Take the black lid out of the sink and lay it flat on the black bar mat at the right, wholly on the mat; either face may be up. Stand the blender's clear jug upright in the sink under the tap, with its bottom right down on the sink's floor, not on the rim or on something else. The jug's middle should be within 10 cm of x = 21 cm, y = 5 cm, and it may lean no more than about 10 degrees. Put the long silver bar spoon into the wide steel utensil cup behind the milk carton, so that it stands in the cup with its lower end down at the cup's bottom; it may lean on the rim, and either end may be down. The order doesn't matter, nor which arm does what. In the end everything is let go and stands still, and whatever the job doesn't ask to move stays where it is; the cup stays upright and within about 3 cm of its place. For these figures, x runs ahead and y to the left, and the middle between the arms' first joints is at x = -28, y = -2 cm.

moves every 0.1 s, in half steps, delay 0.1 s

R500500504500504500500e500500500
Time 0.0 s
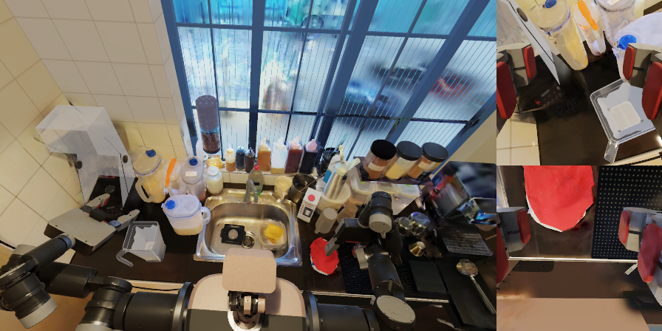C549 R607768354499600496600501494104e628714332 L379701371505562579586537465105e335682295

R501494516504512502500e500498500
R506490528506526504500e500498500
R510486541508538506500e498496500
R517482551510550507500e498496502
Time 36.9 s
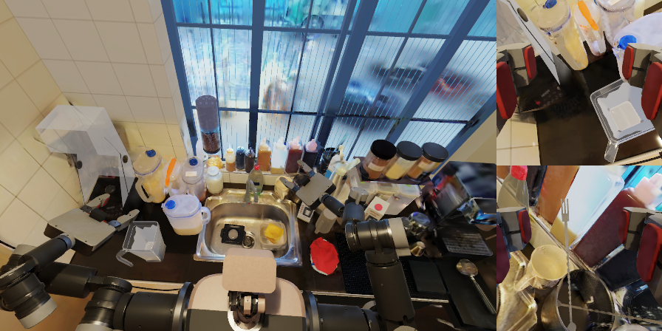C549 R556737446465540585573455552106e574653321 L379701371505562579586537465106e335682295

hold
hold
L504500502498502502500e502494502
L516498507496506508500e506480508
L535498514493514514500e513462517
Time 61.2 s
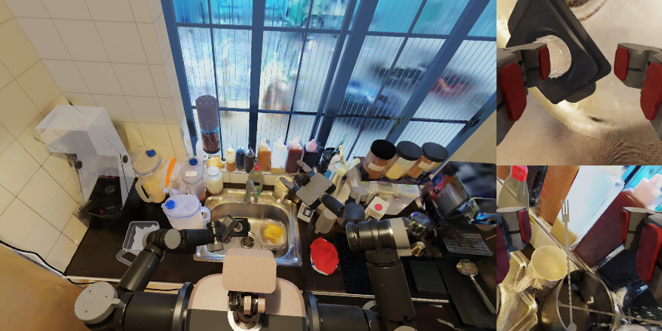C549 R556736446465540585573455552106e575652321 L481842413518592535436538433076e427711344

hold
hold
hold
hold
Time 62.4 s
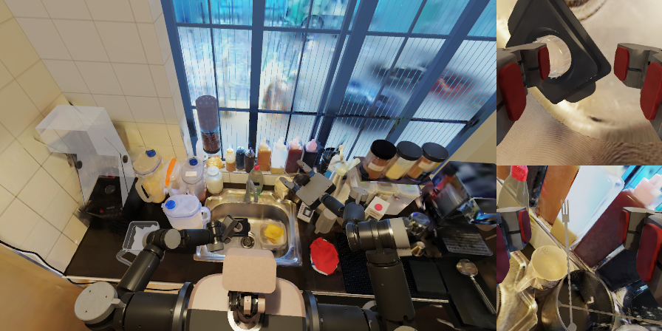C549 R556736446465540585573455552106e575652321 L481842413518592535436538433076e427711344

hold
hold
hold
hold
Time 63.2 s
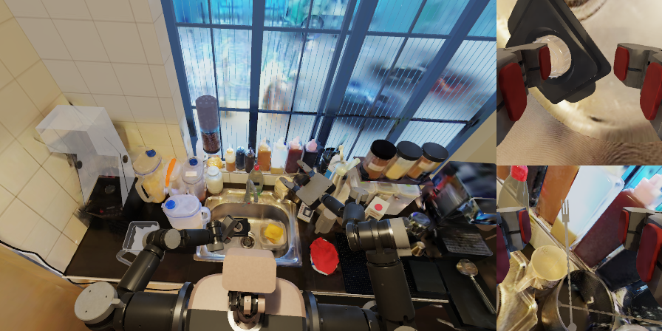C549 R556736446465540585573455552106e575652321 L481842413518592535436538433076e427711344

hold
hold
hold
hold
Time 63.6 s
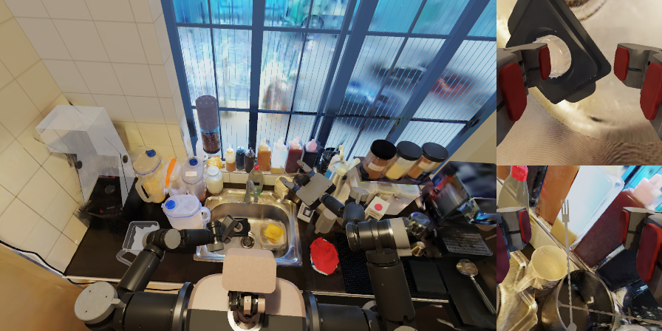C549 R556736446465540585573455552106e575652321 L481842413518592535436538433075e427711344

hold
hold
hold
hold
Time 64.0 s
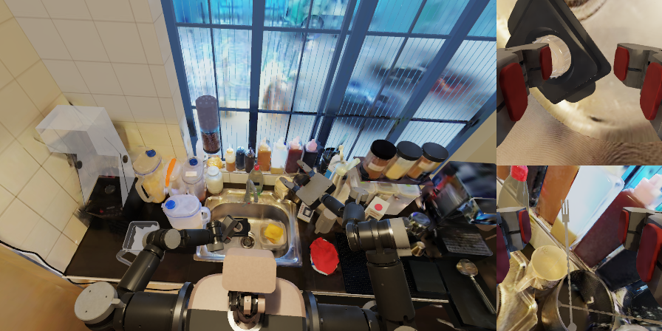C549 R556736446465540585573455552106e575652321 L481842413518592535436538433076e427711344

hold
hold
hold
hold
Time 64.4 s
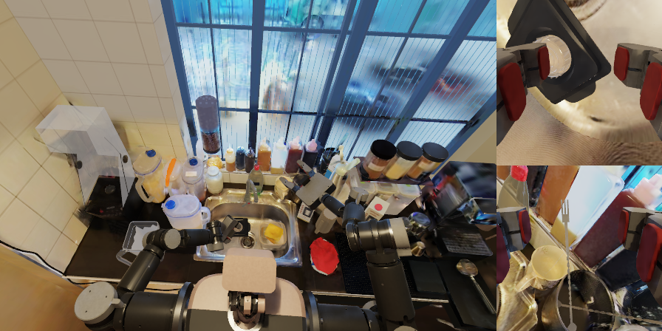C549 R556736446465540585573455552106e575652321 L481842413518592535436538433076e427711344

hold
hold
hold
hold
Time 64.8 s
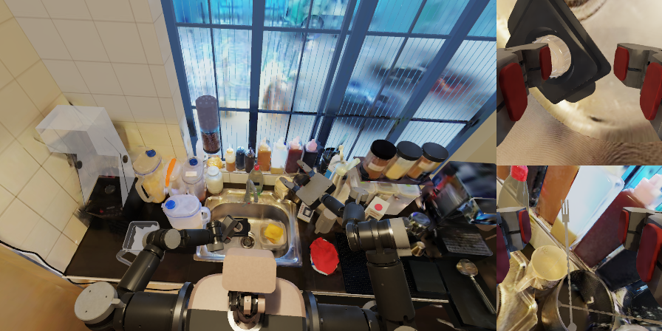C549 R556736446465540585573455552106e575652321 L481842413518592535436538433075e427711344

hold
hold
hold
hold
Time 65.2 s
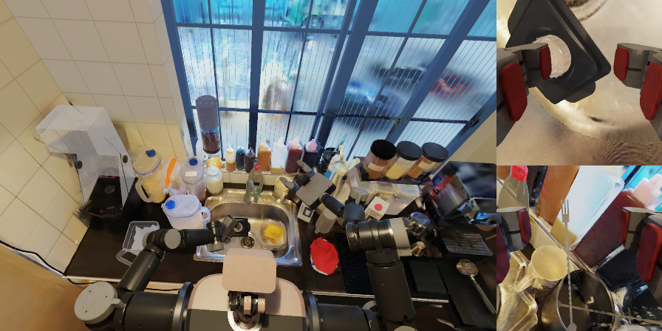C549 R556736446465540585573455552106e575652321 L481842413518592535436538433076e427711344

hold
hold
hold
hold
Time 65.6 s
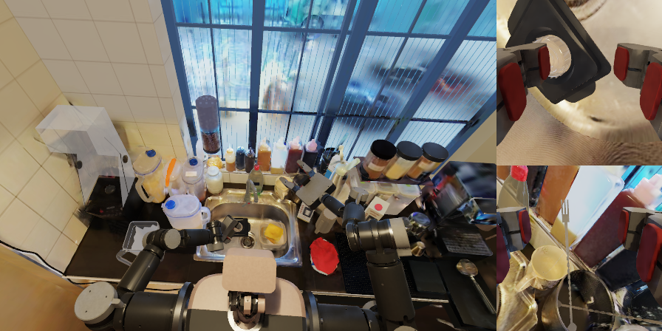C549 R556736446465540585573455552106e575652321 L481842413518592535436538433075e427711344

hold
hold
hold
hold
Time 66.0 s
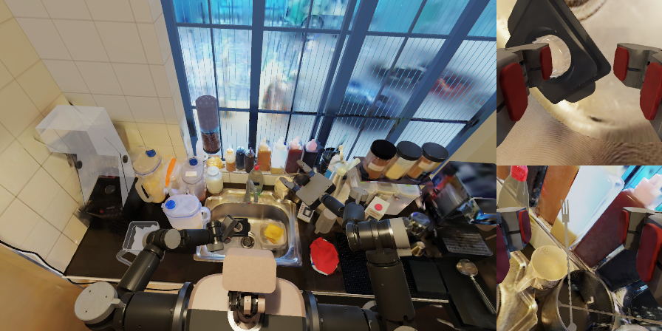C549 R556736446465540585573455552106e575652321 L481842413518592535436538433075e427711344

hold
L494492494502492498500
L485486489502482496500
L482486495502488500500
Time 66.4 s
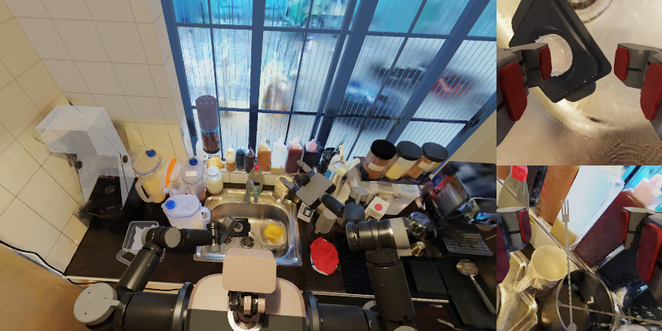C549 R556736446465540585573455552106e575652321 L481841412519591536441540430076e428708344

L484484505502488500485
L482482507502482498486
L481478509504480500500
L482482507504486500500
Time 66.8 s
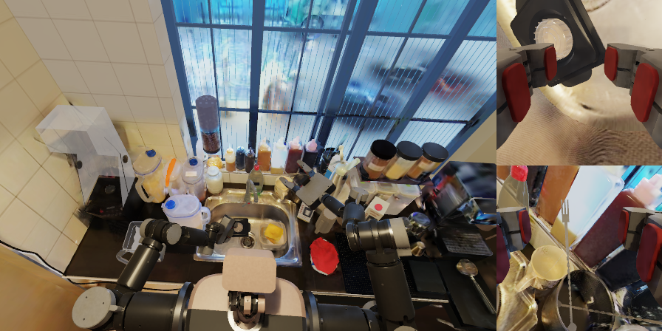C549 R556736446465540585573455552106e575652321 L477837413515590540451542424059e430701345

L483490509502486498483
L475494512502482498479
L475494512502480498500
L477494509502484500500
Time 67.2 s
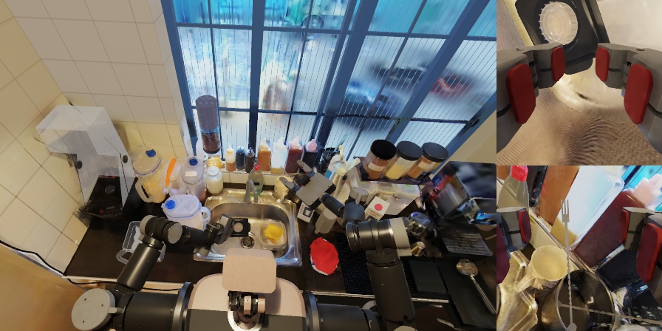C549 R556736446465540585573455552106e575652321 L474835414511590543461544419040e431698345

L479500511502482498481e488508505
L479504513502482498482e486514505
L481508509502484498500
L483508509502486498500
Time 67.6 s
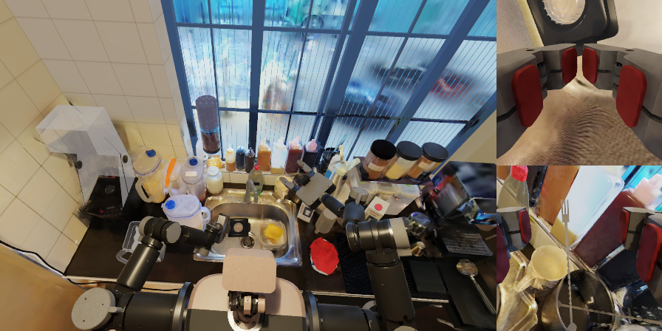C549 R556736446465540585573455552106e575652321 L469835417507589546472545416019e430699345

L483506509502488498500
L486508509502488498490
L488510507500490498492
L490510505500490498500
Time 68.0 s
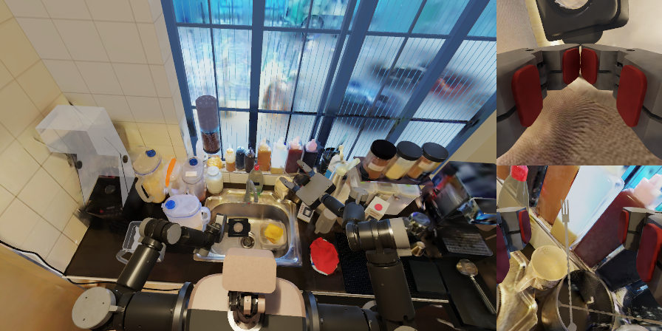C549 R556736446465540585573455552106e575652321 L466836419504588547480547414009e430701345

L490508507500490500500
L492508504500492500500
L494506502502494498500
L492506504502494498500
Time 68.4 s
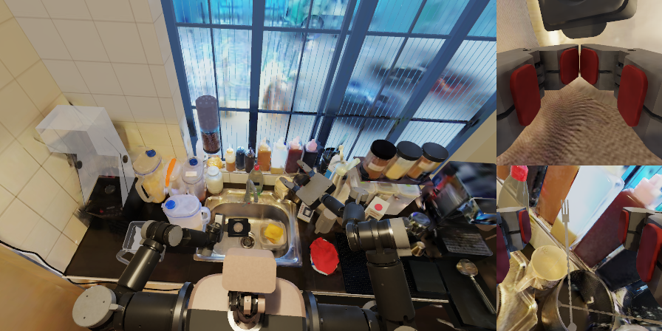C549 R556736446465540585573455552106e575652321 L463838421501588548487547413009e431704344

L492506504500494500500
L494504502
L498506500
L498506502500496500500
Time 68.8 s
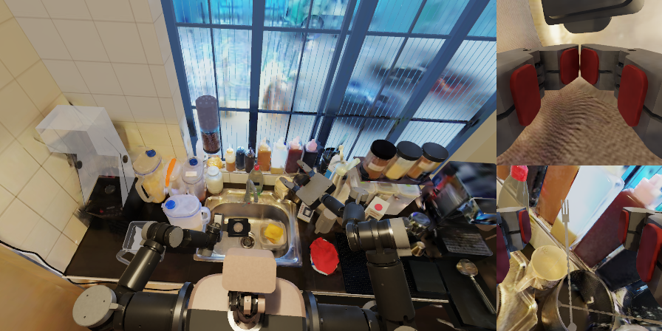C549 R556736446465540585573455552106e575652321 L462838421500588548489548413009e431705344

L498506500
L498508498e490510503
L498506500e488510503
L498506500500498498500
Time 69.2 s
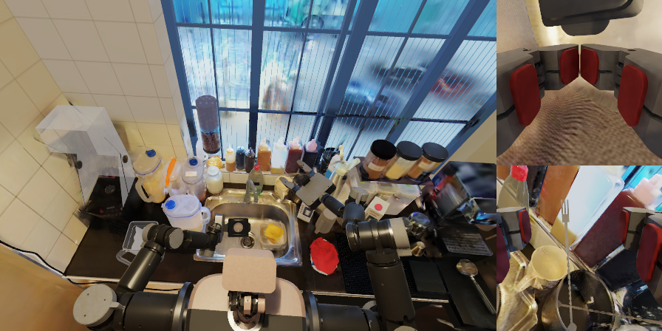C549 R556736446465540585573455552106e575652321 L462840421499588548490548413009e431707344

L498506500
L498504500
L498504500500498500500
L498506500
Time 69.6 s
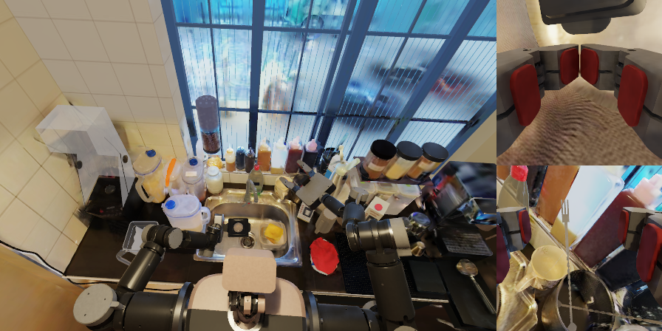C549 R556736446465540585573455552106e575652321 L462840422500588548492548413009e430708344

L498506500500498500500
L498506500
L498504502500498500500
L498504500
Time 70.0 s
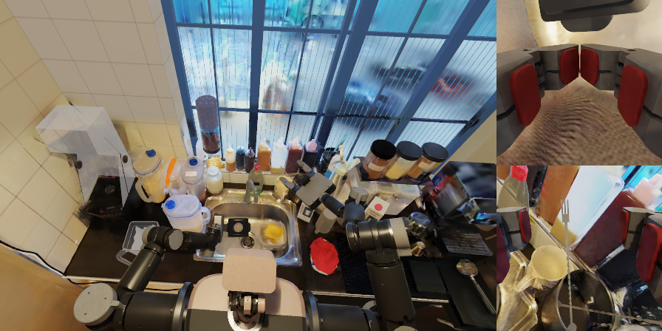C549 R556736446465540585573455552106e575652321 L461841422499587548493548413009e430710343

hold
hold
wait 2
L502508502
L504516502500500498500
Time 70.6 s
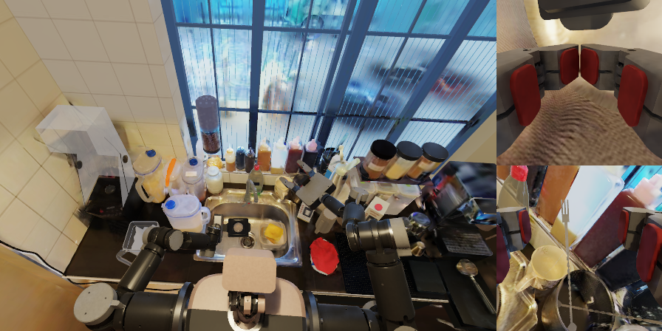C549 R556736446465540585573455552106e575652321 L461842422499587548493548413009e430711343

L504516498
L504514500502500498500
L506514502
L502512500
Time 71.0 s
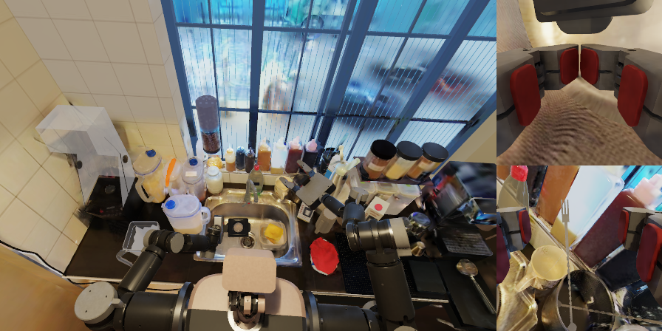C549 R556736446465540585573455552106e575652321 L462845423500587549494549413009e431714342

L506508498500502498500
L508504500
L506502502500502498500
L506500502e490500505
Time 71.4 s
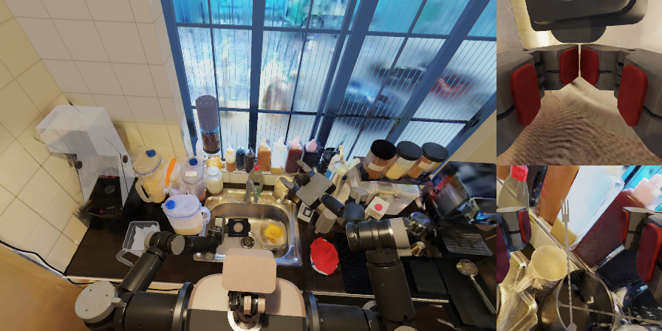C549 R556736446465540585573455552106e575652321 L464846422502587549493549413009e431716341

L506500500500500498500
L508500498
L506500500500502498500
L506500500
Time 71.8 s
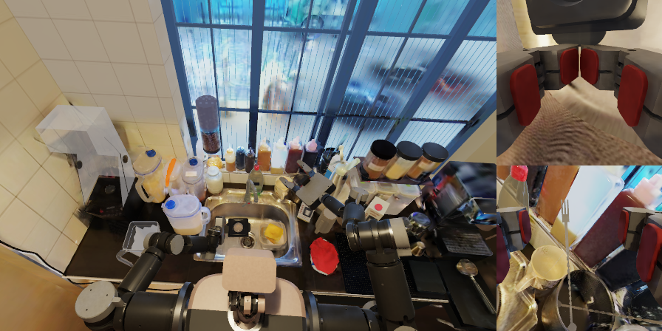C549 R556736446465540585573455552106e575652321 L465847422503587549494549413009e430716341

L502500500
L504500500500500498500
L504500500
L504500502
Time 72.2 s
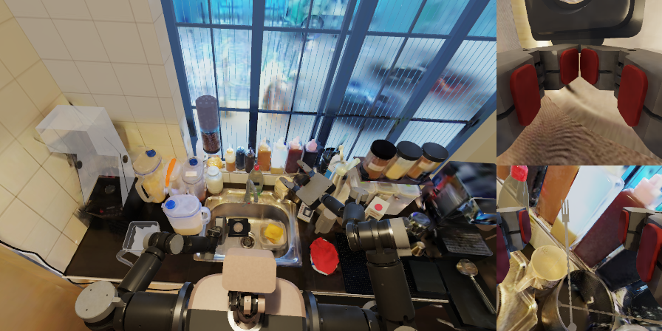C549 R556736446465540585573455552106e575652321 L467847422505587549494549413009e430716342

L504500500502502498500
L504500500e494496504
L500502500
L502500500
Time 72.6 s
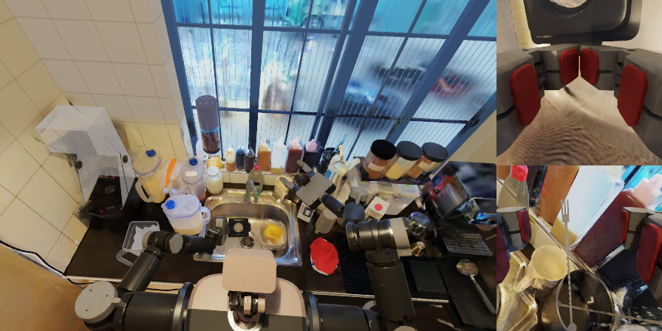C549 R556736446465540585573455552106e575652321 L468847422506587550493550414010e429716342

L506500498498500498500
L506500500
hold
hold
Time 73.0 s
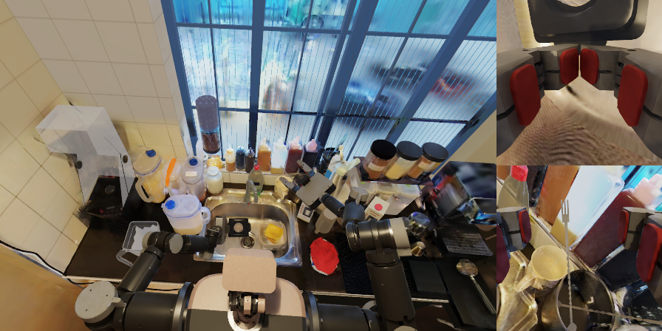C549 R556736446465540585573455552106e575652321 L468847423506587549494549413009e429716342

hold
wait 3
L498500506502502500500
L495500512504502502500
L495498512504502502500
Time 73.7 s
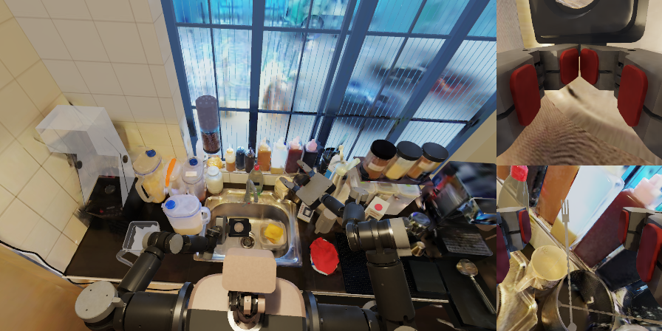C549 R556736446465540585573455552106e575652321 L468846423507586550493550414010e429716342

L499500510504502502500
L501500512506502502500
L502502508
L504502504502502500500
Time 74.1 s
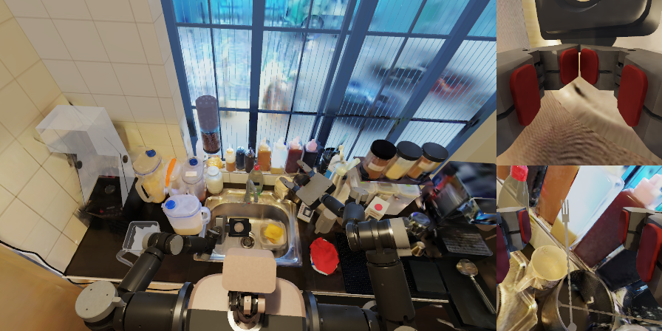C549 R556736446465540585573455552106e575652321 L467846426506585553492553416010e429717341

L508502502
L506500500500502498500
L506500498e492500504
L504500500
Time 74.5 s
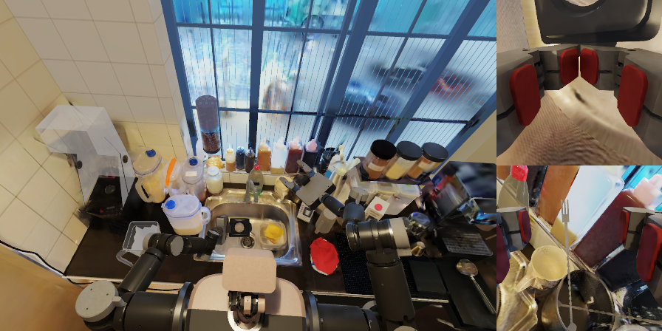C549 R556736446465540585573455552106e575652321 L469847425508584553491554416010e429718341

L506500500
L506502500502502498500
L506500500
L502500500
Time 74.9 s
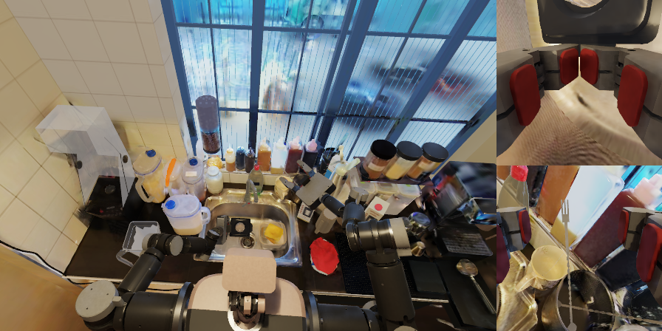C549 R556736446465540585573455552106e575652321 L471846426509584554491555417010e429719341

L504500500
L504500500
L504500500
L504500500500500498500
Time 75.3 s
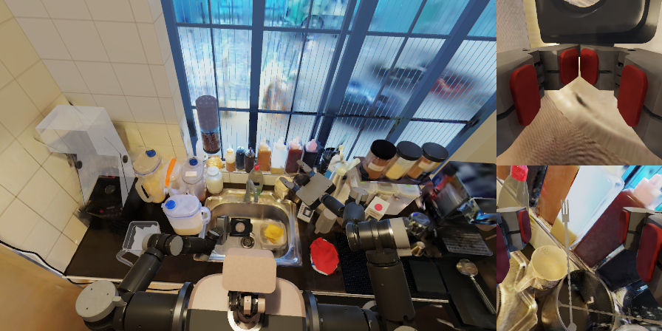C549 R556736446465540585573455552106e575652321 L471847426509584554491554417010e429719341

L504500500
L504500500
L506500500500502498500
L504500500
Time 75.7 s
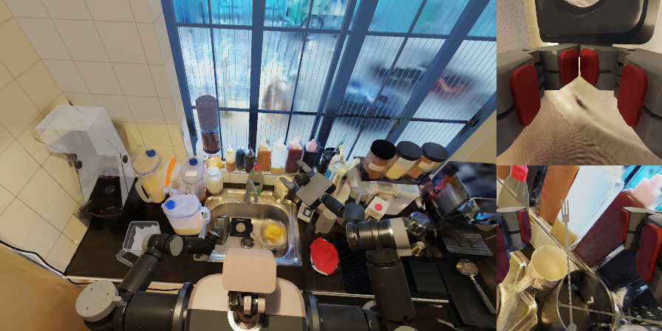C549 R556736446465540585573455552106e575652321 L472846426510584554491555417010e429719341

hold
hold
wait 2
L496490496
L493480490
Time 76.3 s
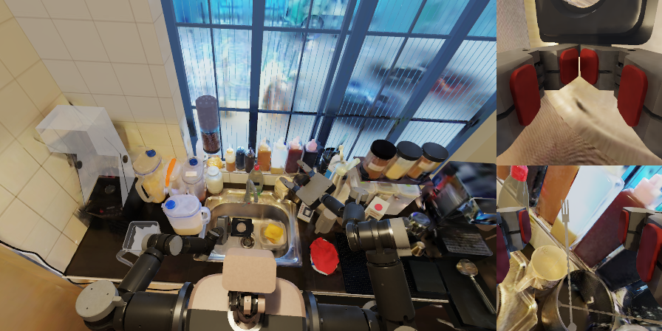C549 R556736446465540585573455552106e575652321 L473846425511584554491554417010e428718342

L494480494
L497482490498500500520
L501480484498498500520
L503476484498498498506
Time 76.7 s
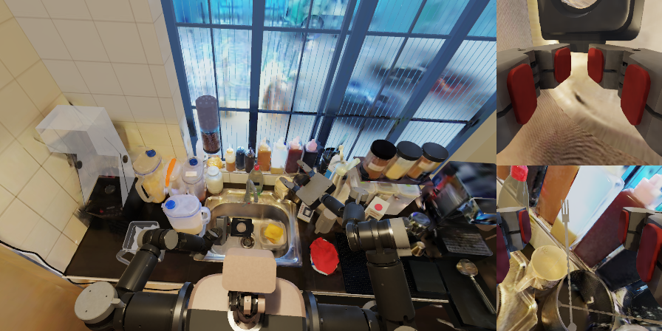C549 R556736446465540585573455552106e575652321 L472843423511584553491554416026e424713345

L503476484
L501478488
L509484485498500500533
L517488483498500500532
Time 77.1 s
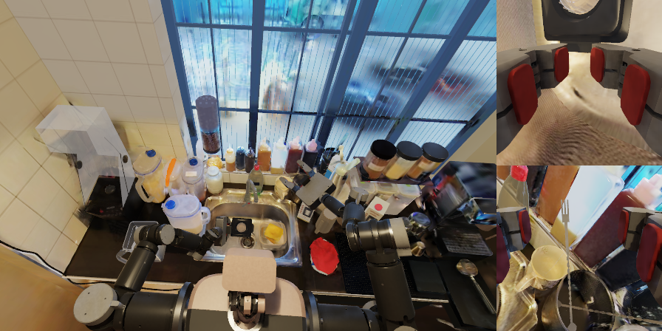C549 R556736446465540585573455552106e575652321 L472838420511585552492553415039e422708347

L519490483498500500511
L517492483
L515492485
L517498489498500498516
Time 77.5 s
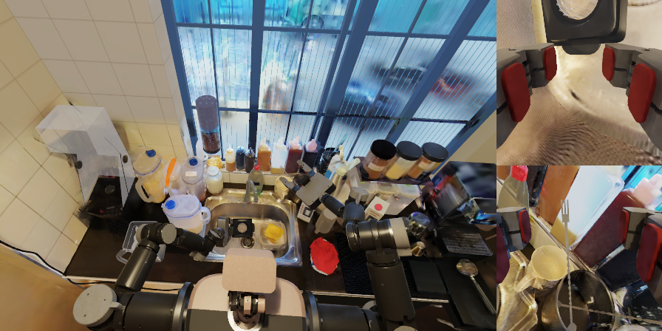C549 R556736446465540585573455552106e575652321 L475836417511585551492552415060e424706347

L517502491498500498515
L515504491500498498507
L500500500500500500500
L500500500
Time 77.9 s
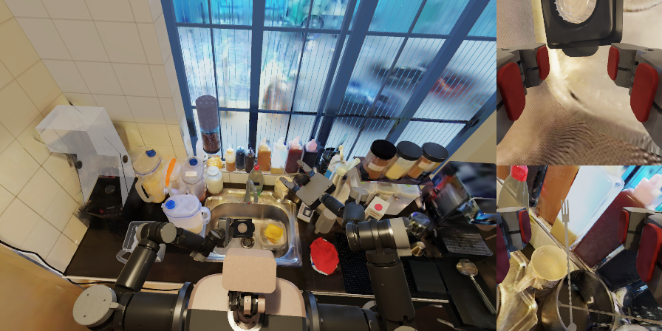C549 R556736446465540585573455552106e575652321 L475835416511585551492552415075e424705347

hold
hold
hold
hold
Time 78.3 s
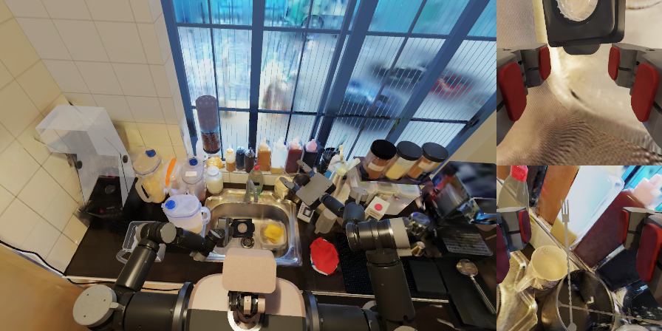C549 R556736446465540585573455552106e575652321 L475835416510585551492552415075e424705347

hold
hold
hold
hold
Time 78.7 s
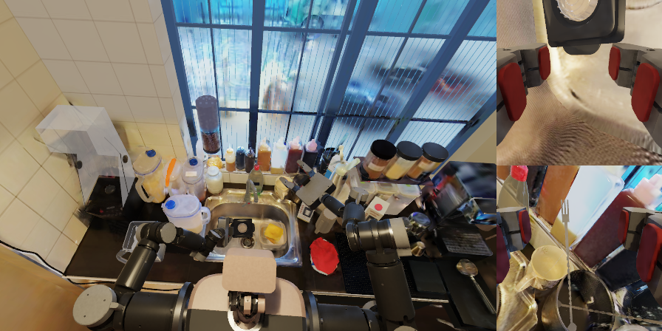C549 R556736446465540585573455552106e575652321 L475835416510585551492552415075e424705347

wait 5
L503498490498500498500
L507498482
L507498482496498498500
L505498490
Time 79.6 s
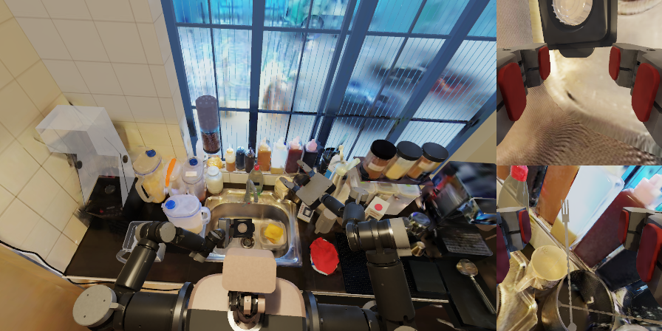C549 R556736446465540585573455552106e575652321 L476835413511586550493551414075e424704347

L508502496
L512508495500498500500
L512510495
L512510493
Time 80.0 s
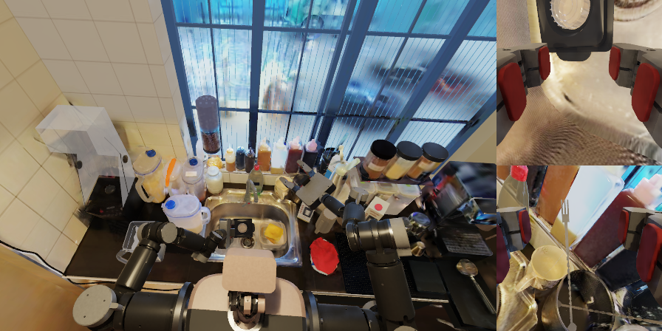C549 R556736446465540585573455552106e575652321 L478835412511586549495550413075e425704346

L510508493
L508506496500498500500
L508506498
L508508498
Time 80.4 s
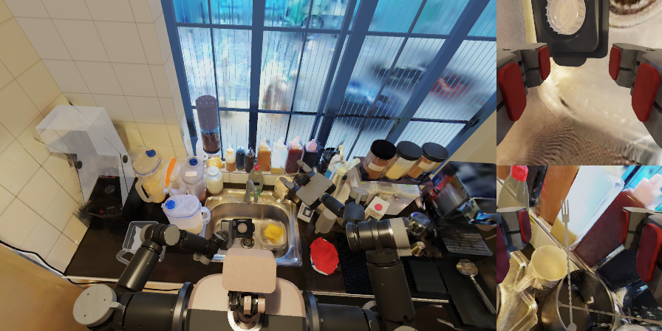C549 R556736446465540585573455552106e575652321 L480837411511586549495550413075e428706345

L506506498
L506506500
L506506500500498500500
L506504498
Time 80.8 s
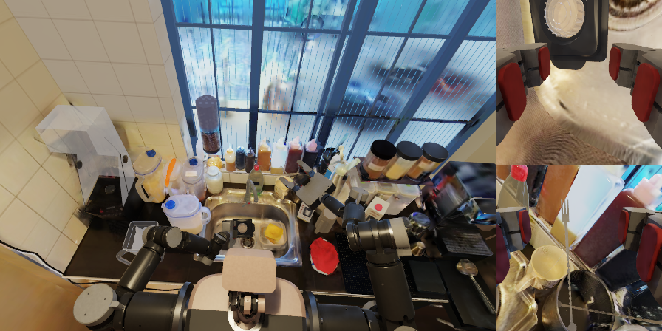C549 R556736446465540585573455552106e575652321 L481838412510586549496550413075e429707344

L506504500
L504504500
L504504498
L504504500
